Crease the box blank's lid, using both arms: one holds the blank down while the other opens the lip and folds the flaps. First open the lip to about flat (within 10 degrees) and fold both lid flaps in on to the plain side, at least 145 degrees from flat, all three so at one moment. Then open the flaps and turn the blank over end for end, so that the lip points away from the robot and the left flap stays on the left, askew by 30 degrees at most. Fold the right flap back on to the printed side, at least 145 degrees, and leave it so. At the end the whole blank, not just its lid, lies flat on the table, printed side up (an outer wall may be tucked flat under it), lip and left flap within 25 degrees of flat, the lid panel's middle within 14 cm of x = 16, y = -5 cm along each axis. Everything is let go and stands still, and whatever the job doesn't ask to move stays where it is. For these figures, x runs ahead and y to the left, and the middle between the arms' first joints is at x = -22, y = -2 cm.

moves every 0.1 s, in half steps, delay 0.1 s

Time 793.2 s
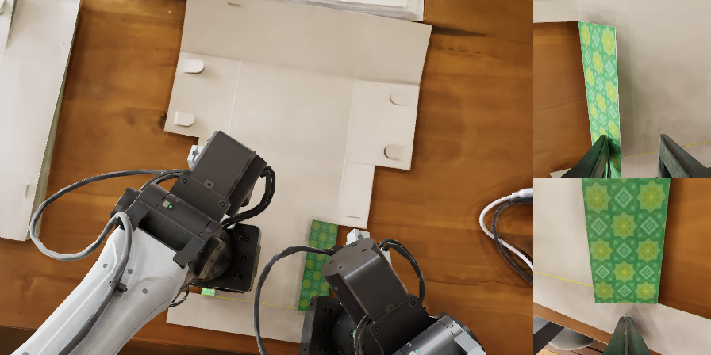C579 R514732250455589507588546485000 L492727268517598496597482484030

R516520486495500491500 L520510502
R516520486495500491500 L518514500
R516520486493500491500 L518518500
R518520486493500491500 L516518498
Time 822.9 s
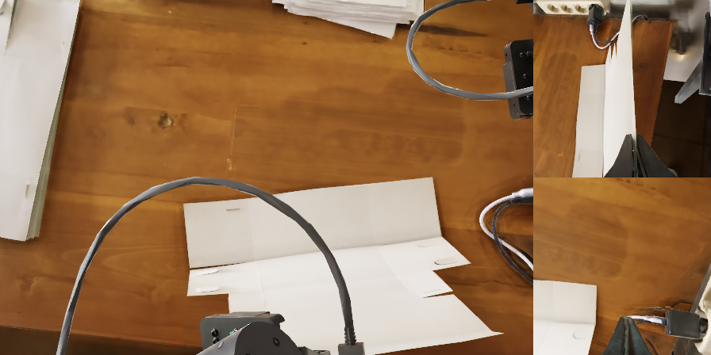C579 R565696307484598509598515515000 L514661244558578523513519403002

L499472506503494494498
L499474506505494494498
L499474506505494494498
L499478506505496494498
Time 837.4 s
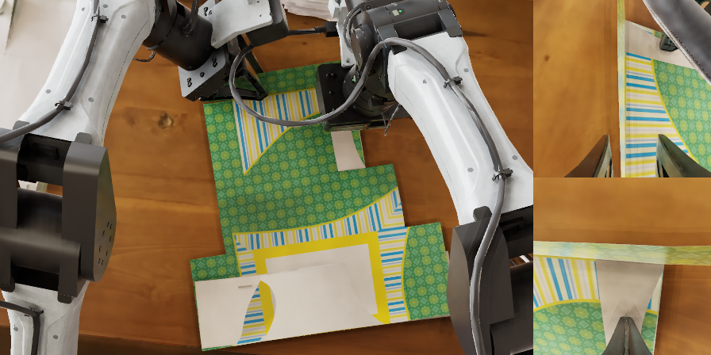C579 R524731310480598494597521514000 L502725319566572480516460409029

R500514502 L497510508526502503500
R500516502 L497486512538500504500
R500520502 L499462524554500506500
R500520500 L498462522546500505500
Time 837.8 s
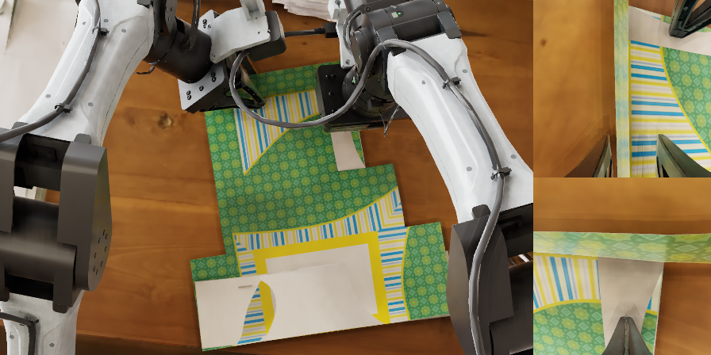C579 R524732310480598495597521514000 L501730317566574485516468407029

R500520498 L503468526534500504500
R500520498 L505482525520500502500
R500520498 L501496512510498503500
R500520498 L500498504506498505500
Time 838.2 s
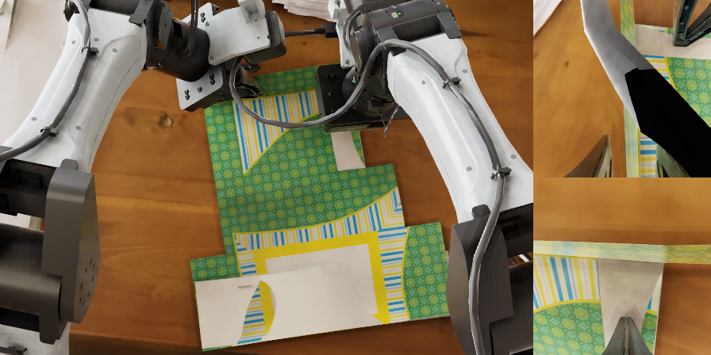C579 R524732310480598495597521514000 L501726320565576497515482403029

R500520500
R500520498 L500494500
R500520498 L500490500
R500520498 L500488502
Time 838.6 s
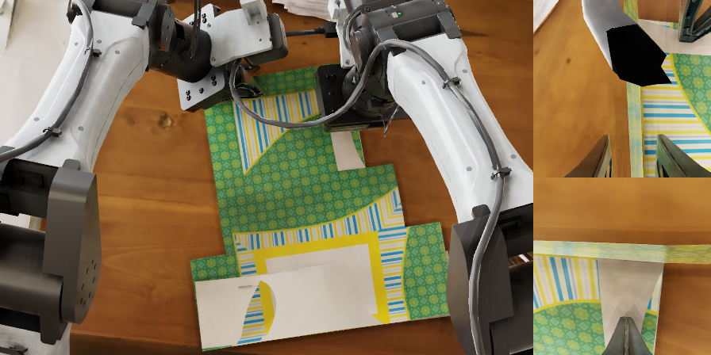C579 R524732310480598495597521514000 L501727320564577498516484403029

R500520498 L500490500
R500520498
R500520498
R500520498 L500504498
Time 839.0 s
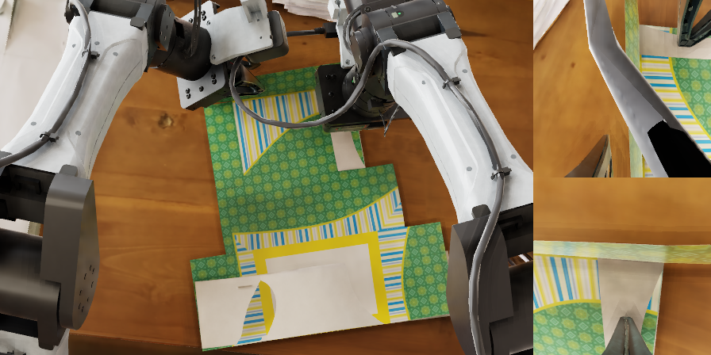C579 R524732310480598495597521514000 L501725320564577499516485402029

R500520498
R500520498
R500520498 L500506504512500501500
R500520498 L499510510526500503500
R500520498 L498510516540500504500
R500520498 L501504530550502505500
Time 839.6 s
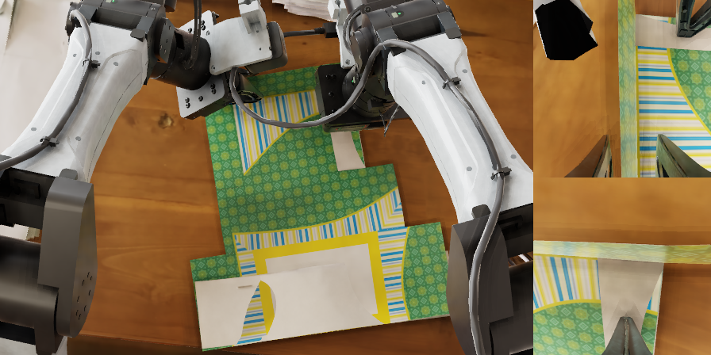C579 R524732310480598495597521514000 L500728318563578501516489402029

R500520498 L501500544542500502500
R500520498 L500500552530500501500
R500520498 L499500546520500500500
R500520498 L498508534512500501500
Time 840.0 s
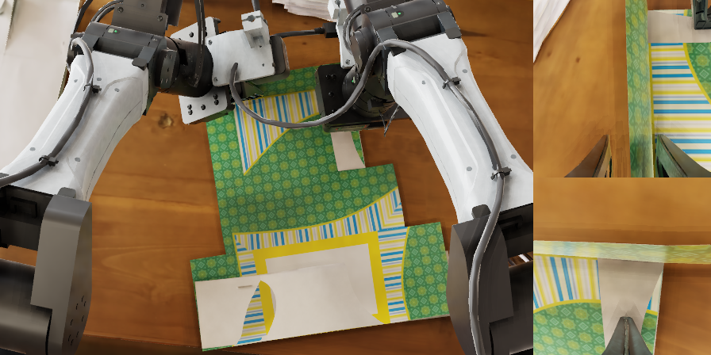C579 R524732310480598495597521514000 L500728321561578514517504401029

R500520498 L497514530508502501500
R500520498 L497520528506502501500
R500520498 L497526526
R500520498 L498532522
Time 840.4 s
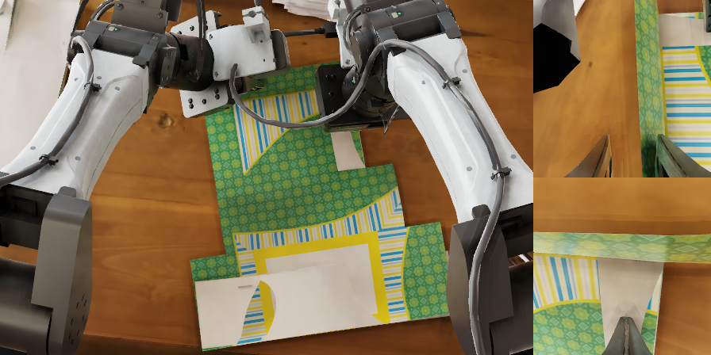C579 R524732310479598495597521514000 L501728323561577516516507402029

R500520498 L498528520
R500520498 L498522518
R500520498 L498518516
R500520498 L498518516
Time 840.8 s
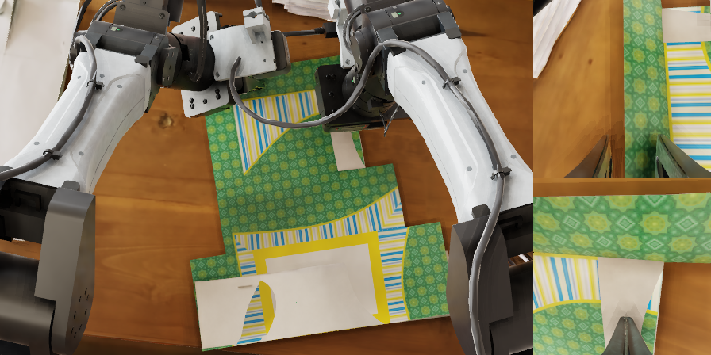C579 R524732310479598495597521514000 L501730323561577516516507402029

R500520498 L498518516
R500520498 L498518516
R500520498 L499514514
R500520498 L499512510
